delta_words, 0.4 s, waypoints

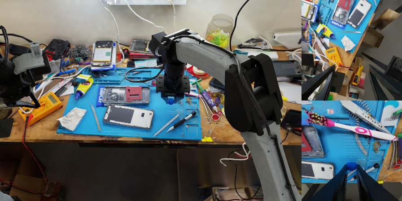R 63 652 525, -1 100 5, 100 1 -2, 24. L -316 510 434, 32 94 13, 41 -1 -91, 77. Camera 703, 0 78 62, 100 1 0

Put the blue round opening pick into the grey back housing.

R left 133 up 21 away 38 tipaway 24 ccw 19 tipleft 4 close 12 L right 0 open 1
